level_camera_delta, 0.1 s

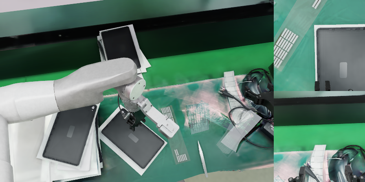R 393 699 297, -12 57 81, 99 0 15, 70. L 14 784 213, 17 98 -13, -63 1 -77, 10. Camera 852, 0 92 38, 100 0 0

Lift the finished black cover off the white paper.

L530532485499501500499
